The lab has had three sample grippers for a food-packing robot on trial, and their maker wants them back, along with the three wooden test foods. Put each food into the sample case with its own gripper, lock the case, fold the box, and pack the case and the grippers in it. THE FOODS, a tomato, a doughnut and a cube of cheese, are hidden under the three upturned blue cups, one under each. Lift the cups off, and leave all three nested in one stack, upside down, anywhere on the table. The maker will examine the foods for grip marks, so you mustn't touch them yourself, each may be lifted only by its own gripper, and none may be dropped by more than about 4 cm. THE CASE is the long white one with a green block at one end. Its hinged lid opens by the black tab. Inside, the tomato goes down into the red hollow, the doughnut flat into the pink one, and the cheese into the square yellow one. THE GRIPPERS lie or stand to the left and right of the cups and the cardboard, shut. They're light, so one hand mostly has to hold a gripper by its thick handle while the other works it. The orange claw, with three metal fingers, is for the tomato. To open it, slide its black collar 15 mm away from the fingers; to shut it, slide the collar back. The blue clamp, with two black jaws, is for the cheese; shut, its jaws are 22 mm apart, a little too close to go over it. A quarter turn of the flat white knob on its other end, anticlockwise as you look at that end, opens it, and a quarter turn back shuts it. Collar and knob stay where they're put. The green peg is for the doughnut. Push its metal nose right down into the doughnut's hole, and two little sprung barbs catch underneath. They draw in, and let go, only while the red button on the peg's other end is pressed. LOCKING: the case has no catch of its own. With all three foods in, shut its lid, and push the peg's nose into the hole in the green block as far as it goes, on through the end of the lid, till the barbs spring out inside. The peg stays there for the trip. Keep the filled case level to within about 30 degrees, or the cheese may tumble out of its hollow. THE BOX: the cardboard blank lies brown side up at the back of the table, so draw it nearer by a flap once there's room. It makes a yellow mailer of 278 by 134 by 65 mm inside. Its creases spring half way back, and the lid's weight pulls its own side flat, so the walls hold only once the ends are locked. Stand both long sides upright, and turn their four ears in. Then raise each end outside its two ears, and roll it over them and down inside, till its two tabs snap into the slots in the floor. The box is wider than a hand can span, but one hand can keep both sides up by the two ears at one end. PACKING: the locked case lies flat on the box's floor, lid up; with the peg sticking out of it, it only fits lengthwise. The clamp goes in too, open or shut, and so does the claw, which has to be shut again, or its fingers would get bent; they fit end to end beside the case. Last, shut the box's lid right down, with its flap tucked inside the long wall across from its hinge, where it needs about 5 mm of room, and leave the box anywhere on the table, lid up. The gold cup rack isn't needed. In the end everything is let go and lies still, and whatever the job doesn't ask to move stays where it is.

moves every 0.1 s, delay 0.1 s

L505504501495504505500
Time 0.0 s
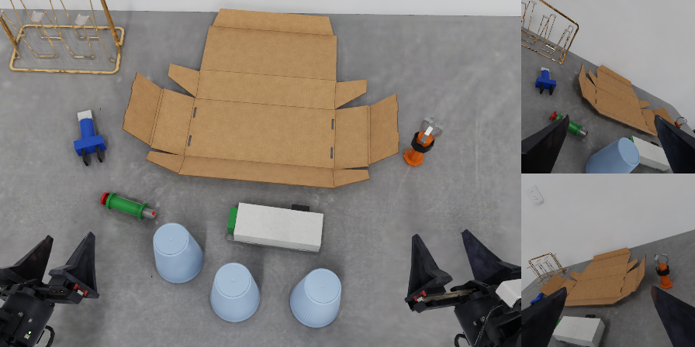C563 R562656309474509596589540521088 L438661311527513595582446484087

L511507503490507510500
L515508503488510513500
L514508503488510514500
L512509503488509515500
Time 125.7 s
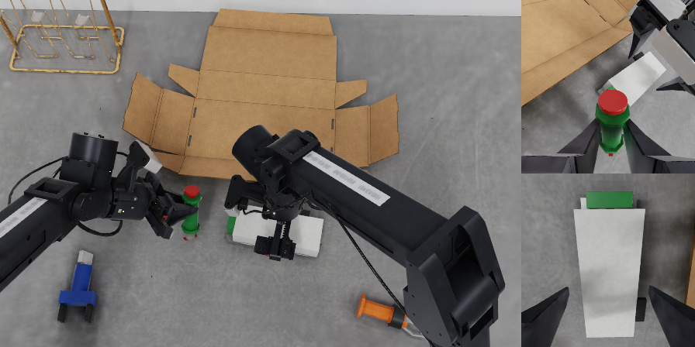C563 R512701330500600500522500598083 L475688333575563522554462424022

L498498505502497502490
L498498505503498502490
L498498505503498501490
L498498505503499501490
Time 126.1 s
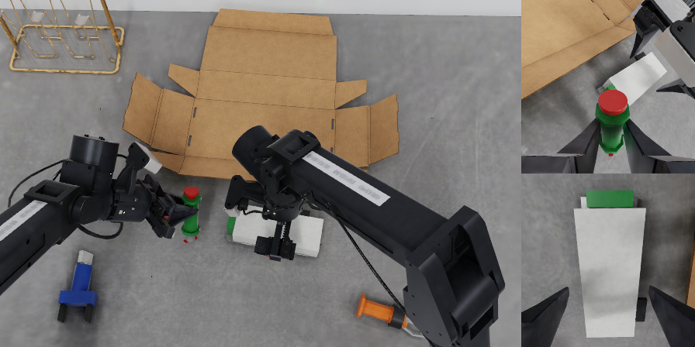C563 R512701329500600500522500598083 L475688332574563523556461427022

L499498504
L500499503
L500499502
L500498502
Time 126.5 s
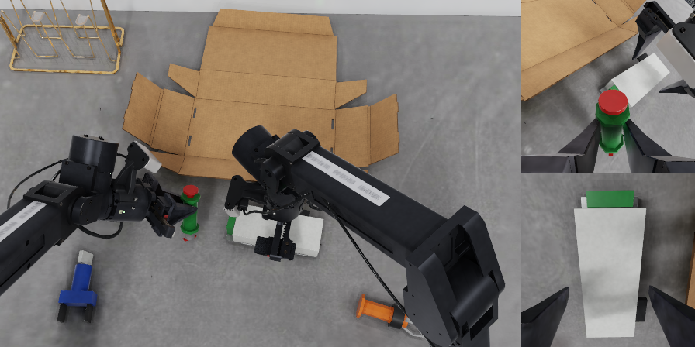C563 R512701329500600500522500598083 L475688333573564525557463427022

hold
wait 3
R500512501 L499502495495493500490
R501524501 L497504490490487500490
R500520502500500501465 L496506486486483499490
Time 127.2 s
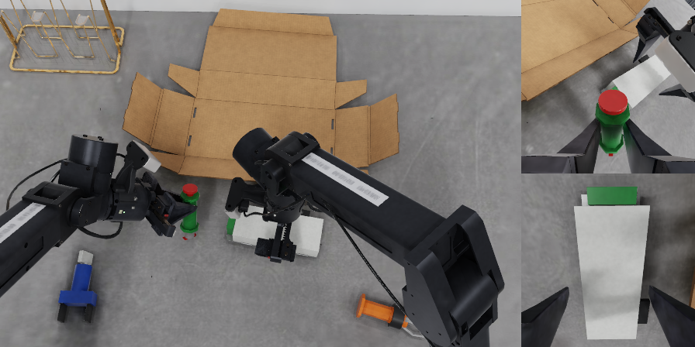C563 R513704329501600499522500598083 L475688333572564527560462430022

R499507503501500501465 L496507486485482499490
R500500502500500501477 L496507487485481499490
R500499501500500500489 L496507487485481499490
R500499491500499500489 L495507487485481499490
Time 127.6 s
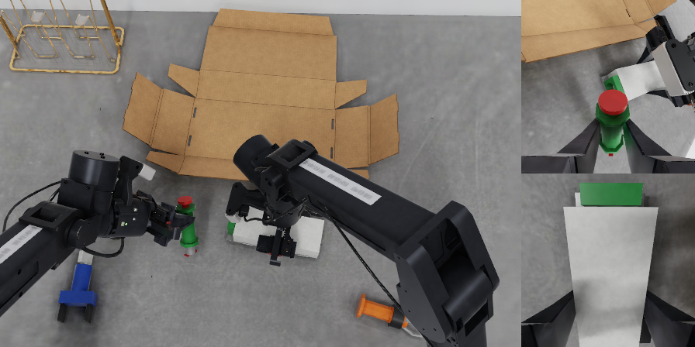C563 R513707329501600500522500598060 L473689328567568530572451451022

R501500482500497500489 L495507487485481498490
R501500473499496500490 L495508486485481499490
R501500471498496501490 L495509485485482499490
R501500471498496501490 L495509485485482499490
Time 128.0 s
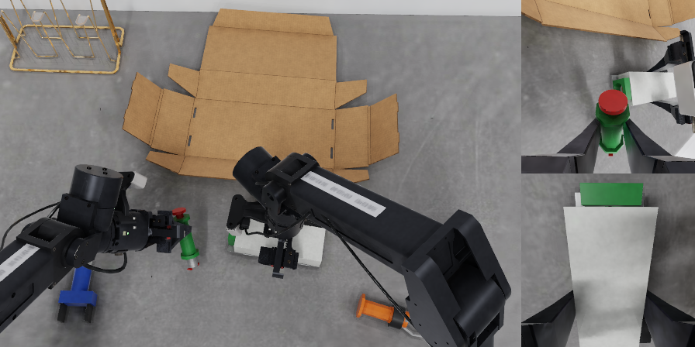C563 R513707324501600501518499598060 L472691323561572533579444476022

R500500471498496501490 L495509485484481499490
R499500470499496501490 L495508485484481500490
R500499470499496501490 L494508485485481500490
R500499471498496501490 L493509485485481500490
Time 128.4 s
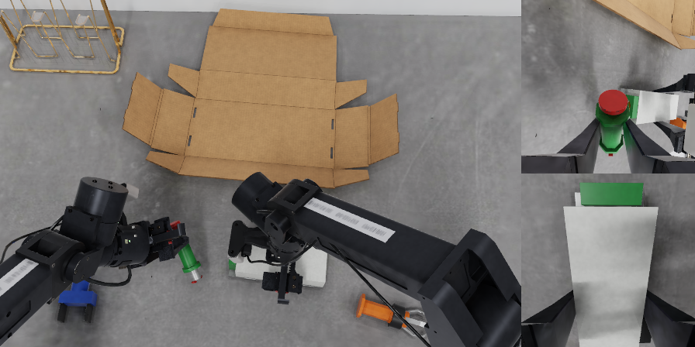C563 R514707314501600502513498599060 L471693318555577532580441504022

R500499472498497501490 L493509485484481500490
R500499471498497501490 L494509485484481500490
R500499470498497501490 L494509484485481500490
R500499471499496501490 L493509484485481500490
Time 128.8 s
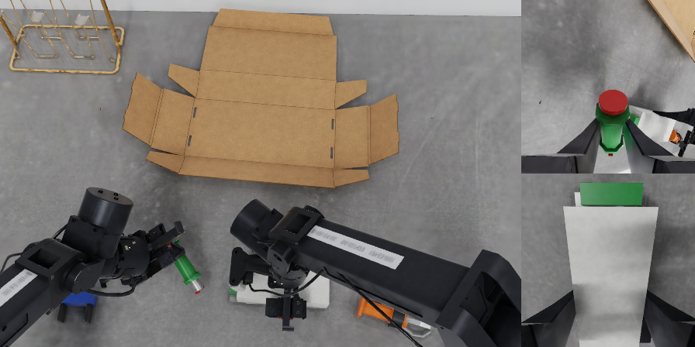C563 R514707304501600501508499600060 L470694313550582529576443531022

R500499471499496501490 L493509484485480500490
R500499471499497501490 L493509484485480500490
R500499472498497501490 L493509484485481501490
R500499482 L492509484484481501490
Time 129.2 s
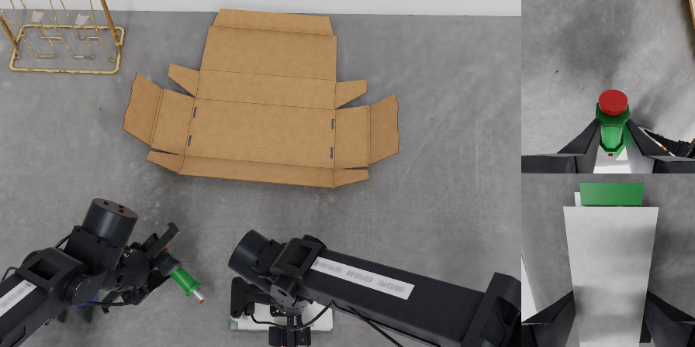C563 R515707295501600501502499600060 L469696308545586526566449556022

R499499491 L492509484484481501490
R499499496 L493508484485481501490
R499499496 L493508484485481501490
R499499496 L492509484485481501490
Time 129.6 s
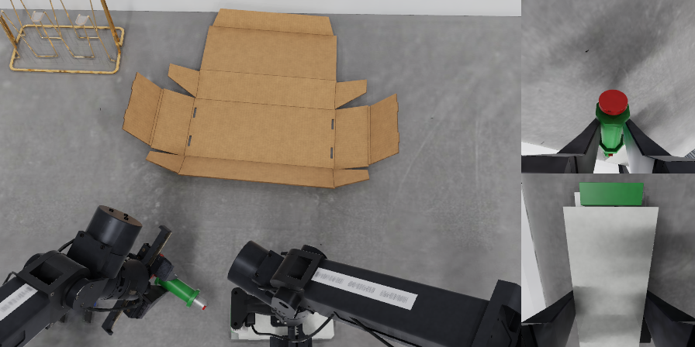C563 R515707292501600501501499600060 L467698303541589519551460576022

R499499496 L492509483485481501490
R499499496 L492509483485481501490
R499499497 L493508483484481501490
R498499497 L493509482484481501490
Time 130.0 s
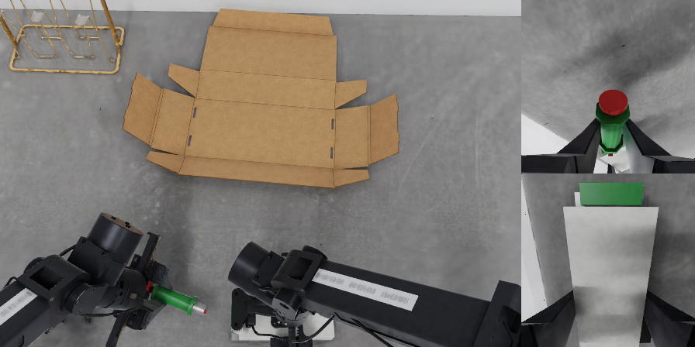C563 R515707292501600501501499600060 L466700298538592513532474591022

R498499498 L494509481484481501490
R498499499 L495511481484481501490
L496511481484481500490
L497509486488487501490
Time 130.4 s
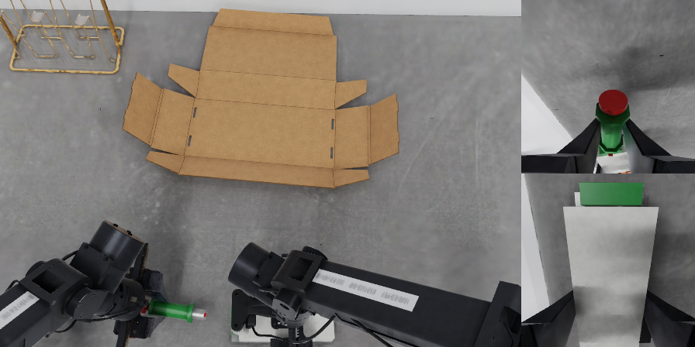C563 R515707291501600500501500600060 L465702293537593506511490599022

L500509491493493501490
L503510494496496501490
L503510495497497501490
L503509496497497501490
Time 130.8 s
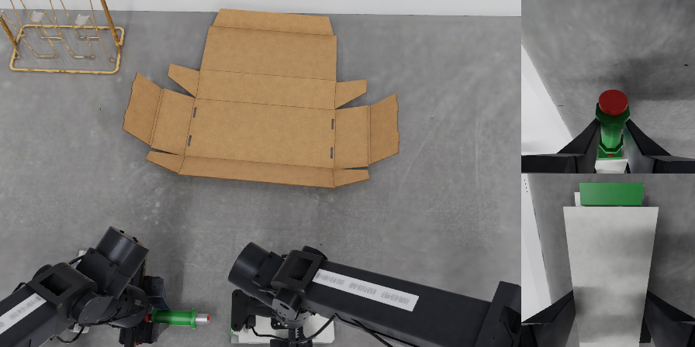C563 R515707291501600499501501600060 L466704290537593502503497600022

L502509496497497502490
L502509495497497502490
L501510495497497502490
L499508496498498502490
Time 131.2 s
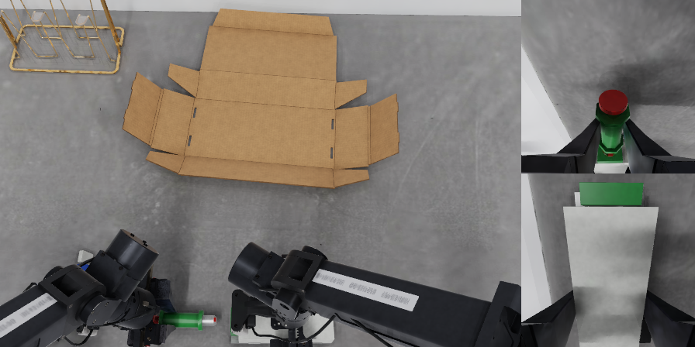C563 R515707291501600499501501600060 L469706290538593501501499600022

L497505497498498502490
L496504497
L495504497498499502490
L495504497
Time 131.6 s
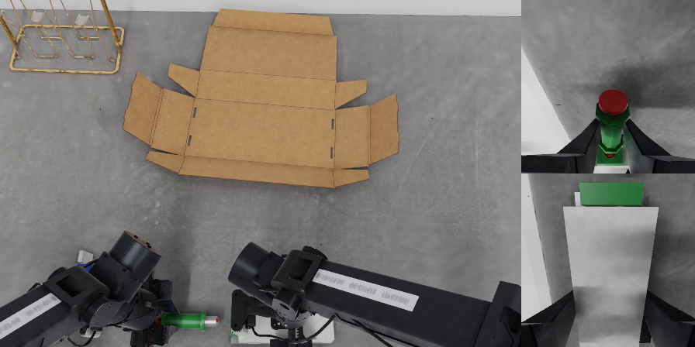C563 R515707291501600499501501600060 L469707290538593500500499600022

L496504497
L496503497
L497502498
L498501499
hold
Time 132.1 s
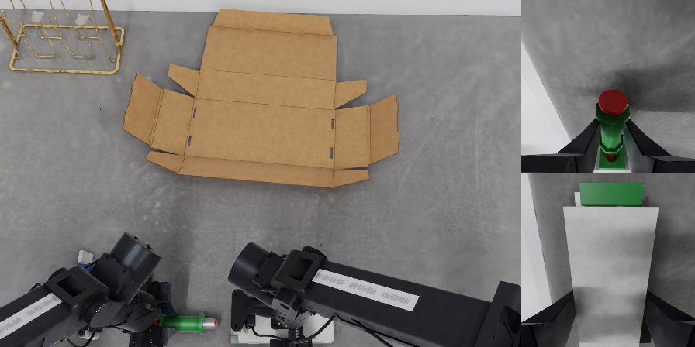C563 R515707291500600499501501600060 L469708289537593499500501600022

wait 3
L506498501501500501490
L513496502501501502490
L516495503
L515496503
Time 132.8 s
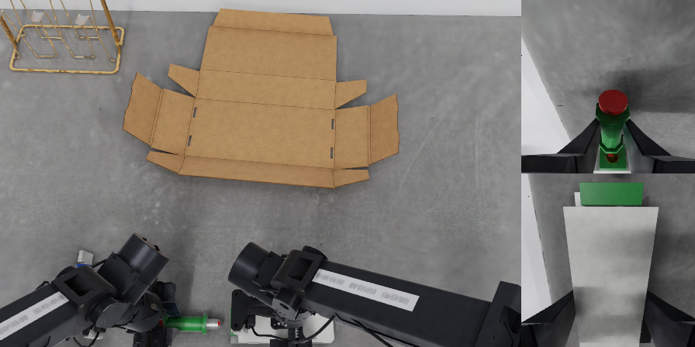C563 R515707291500600499501501600060 L471708289535594499501501600022

L510497505
L509496508
L507496506
L505496502
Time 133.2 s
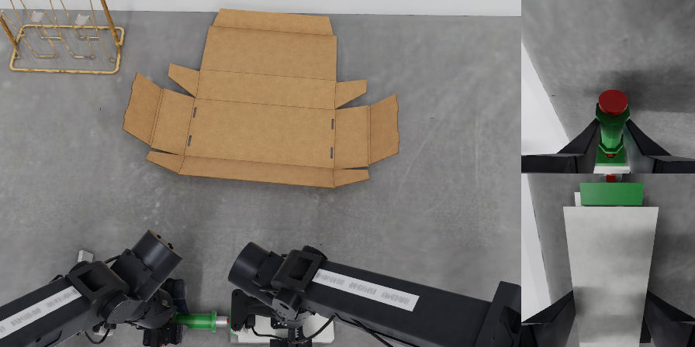C563 R515707291500600499501501600060 L473707290534594499501501600022

L504497497
L504498494
L504500496
L504501498
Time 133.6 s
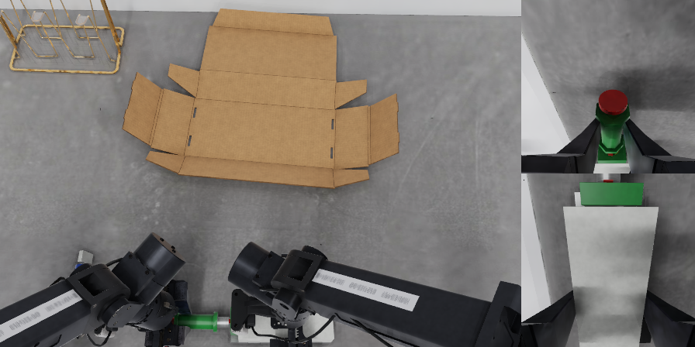C563 R515707291501600499501501600060 L474707289533594500500500600022

L505501503
L505500506
L509499503
L514497501500501496490
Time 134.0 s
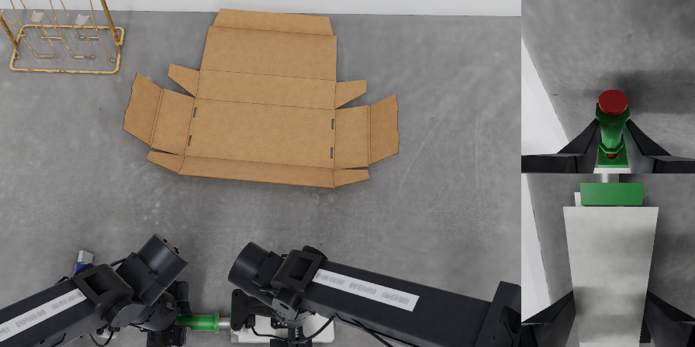C563 R515707291501600499501501600060 L474708289533594499500501600022

L517497500500501495490
L518496500500501496490
L519496500500501496490
L519496500500500496490
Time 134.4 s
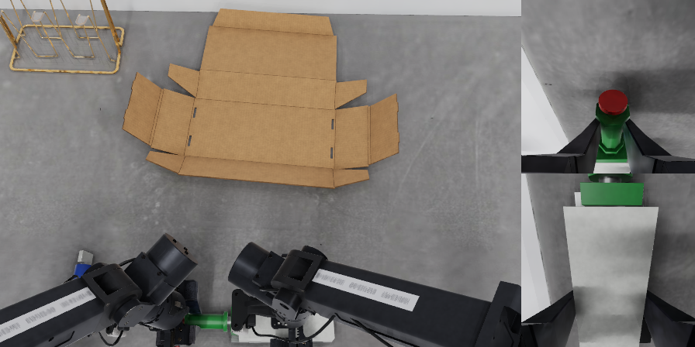C563 R515707291501600499501501600060 L479708290535594500500500600022

L513497500500500497490
L511496500500501496490
R497500500 L510496500500501496490
R497500500 L510496500500501496490
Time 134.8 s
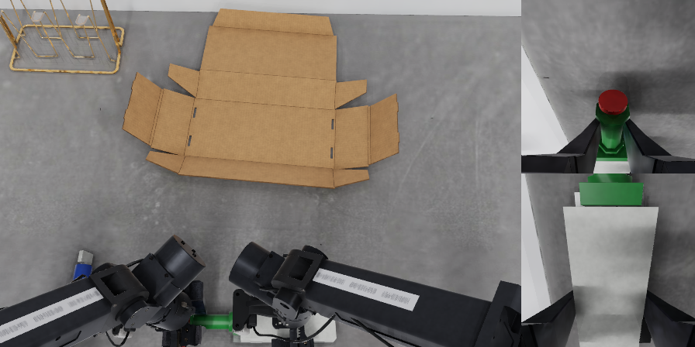C563 R516707291502600499501501600060 L480708290534594500499500600022

R497500500 L506497500500502497490
R497500500 L503497500500502497490
R497500500 L503497500500501497490
L501498500500501498490
L499498499
L499499499
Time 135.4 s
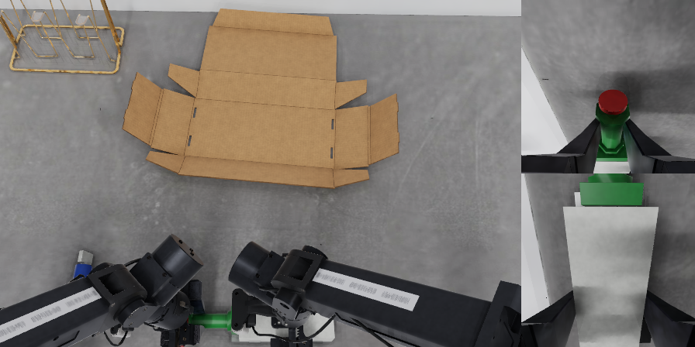C563 R515707291501600500501500600060 L480708290535594500499500600022

L498499498500502500490
R502500499 L496500498
R502500499 L496500498
R503500499 L497501499
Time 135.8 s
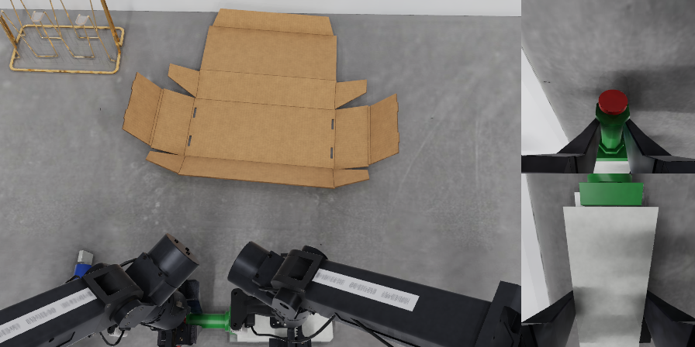C563 R514707291500600499501501600060 L479707290535594500500499600022

R503500499
R503500499
R503500499
R503500499
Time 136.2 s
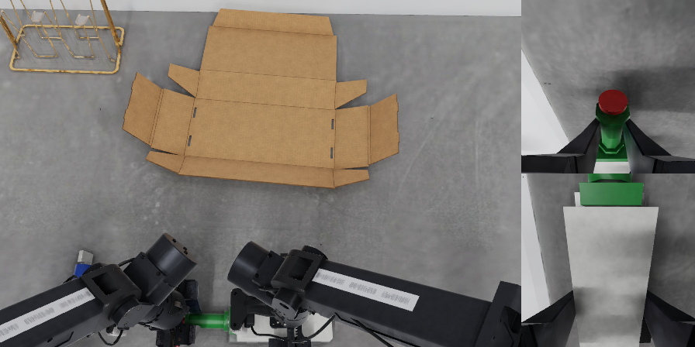C563 R514707291500600499501501600060 L478707290535594500501499600022

R502500499
R502500500
R502500500
hold
R502500500
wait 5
L506500499
L512500499
L511500501
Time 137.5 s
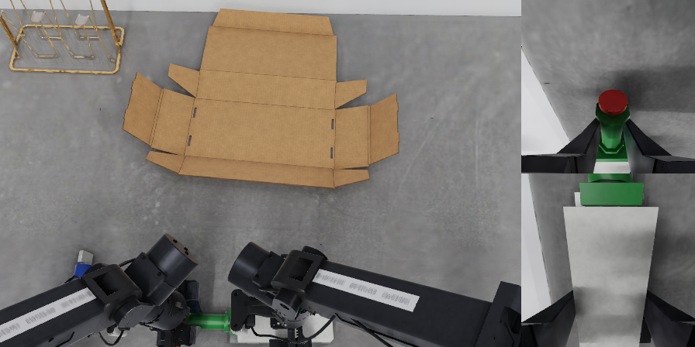C563 R515707291501600499501501600060 L479708289535594500501500600022

R497500502 L507498502
R497500502501500501515 L504499502500499499522
R497500502501500501515 L504499502500499499522
R497500502501500501512 L504498502500499499519
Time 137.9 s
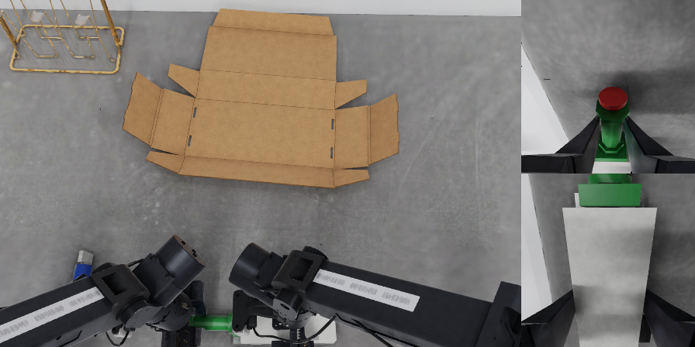C563 R515707291501600499501501600067 L480708289534594499501501600032

L504497502
L504497502
L503498502
L503498502
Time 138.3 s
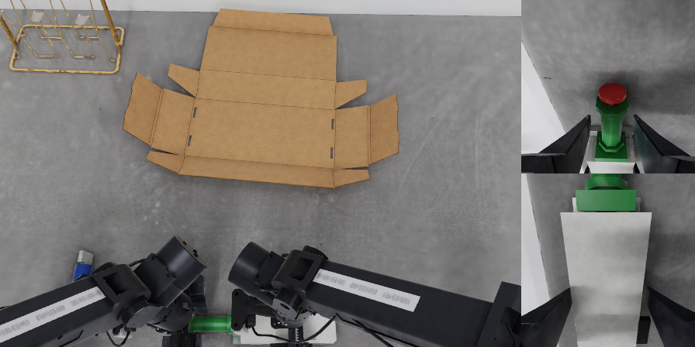C563 R515707291500600500501500600074 L481708289534594499501501600043

R500479503 L493481502502504499500
R500457506502500500500 L484465502502507499500
R501464520505501499491 L483470501502511500500
R503484531507502498491 L486487497501514501500
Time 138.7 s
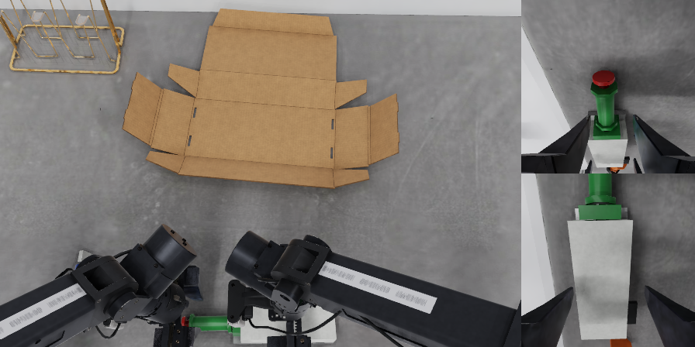C563 R513697293498600502502498600073 L478700291536593501505497600043

R504498537508502497494 L488495498501516500500
R501500539509501498489 L491495500503516499494
R498502540510500499490 L492495501503516499494
R498503541510501499494 L493496501503516499500
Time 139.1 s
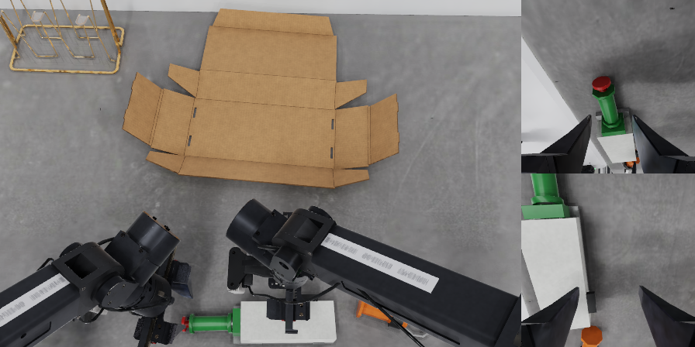C563 R514695307501599512505488599060 L474697291535593497522495598039

R498502526506500499500 L495498501502511499500
R498502527506500500490 L495499500502511499500
R498503532507500500490 L494498501502512499500
R498503541510501499494 L493498502503515499500
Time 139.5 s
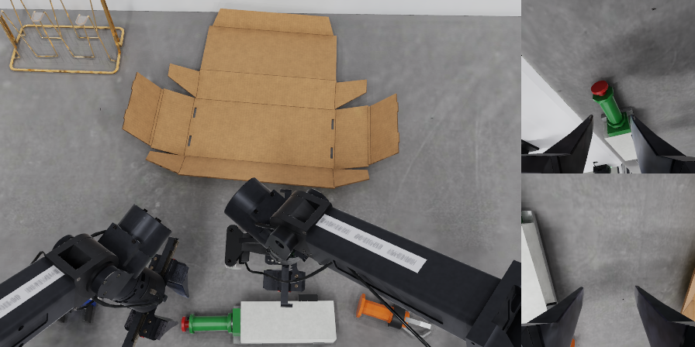C563 R513696318501598522506478597051 L472696292536593495535492593037

R498502527507501499500 L496498500502511499500
R498502526507500499493 L496499500502511498495
R498503532507501499493 L495498501502512498495
R498503539509501499500 L494498502503513498500
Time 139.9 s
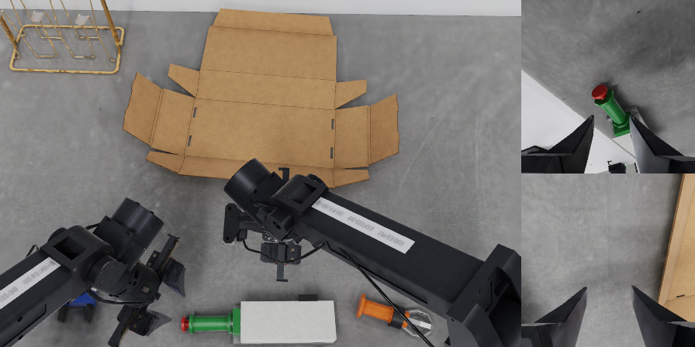C563 R512696329502595531508469595044 L470696293536593493547488587034

R499502528507501500500 L496498501502510499500
R498502522506500500500 L496499500502509499500
R498502520505500500500 L497499501502508498500
R499502521504501499500 L497499501502508498500
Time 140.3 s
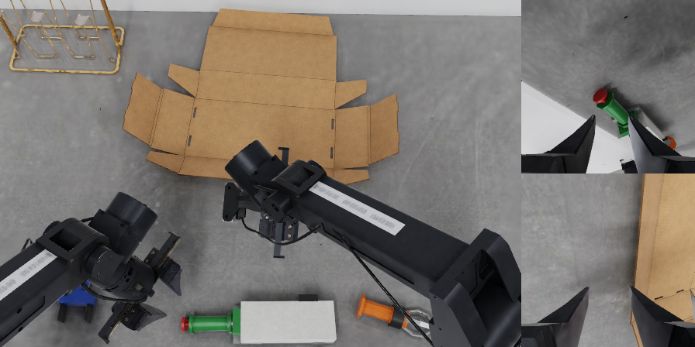C563 R512696340503592539510461591042 L468695294536593491557485581033

R499502517504501499500 L498499500501507498500
R499502514503500499500 L498498500501506499500
R499503511 L498498500501504499500
R499502511502500500500 L499499500501504499500
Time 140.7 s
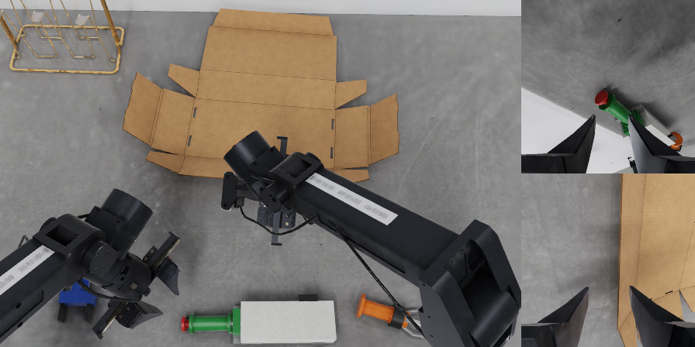C563 R511696346504590543510457590042 L467695294537592490562483576033

R500503509 L499499500501503499500
R500502510503500500500 L499499500501503499500
R500502510 L499499500501503499500
R499502507
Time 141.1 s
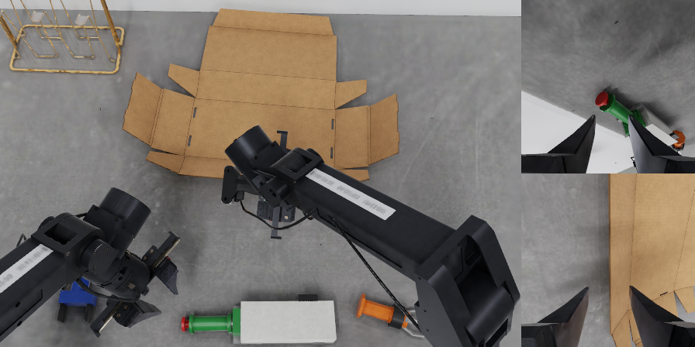C563 R511696349504589545511455588042 L467695295537592490565482574033

R500503503
R500503501
R500503501
R500503501
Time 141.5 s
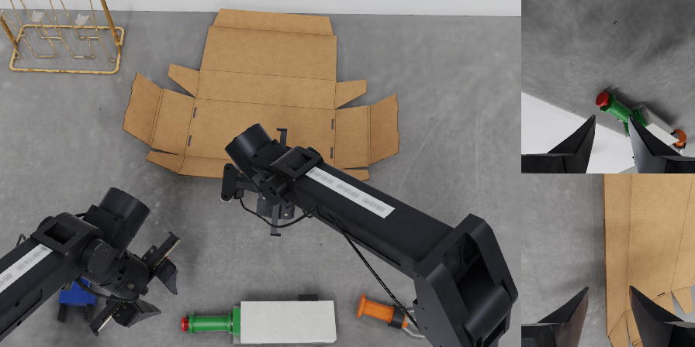C563 R511696350504589546511454588042 L467695295537592490566481573033

R500503501
R500502501
hold
hold
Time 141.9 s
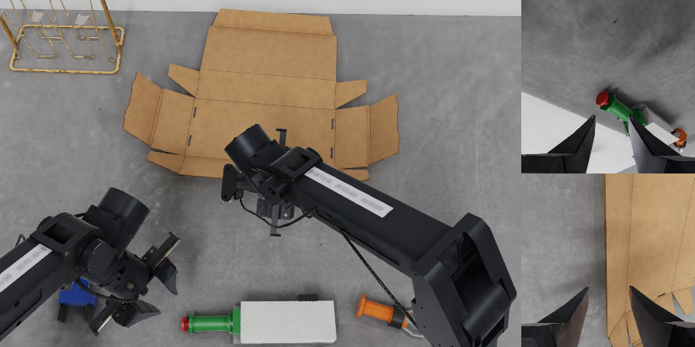C563 R511697350504589546511454588042 L467695295538592490566481573033

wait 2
R501510506 L496496503505506499495
R501520511 L492492506510512498495
R501526514501500500500 L490490508514516498494
R501527514 L489491508514517498500
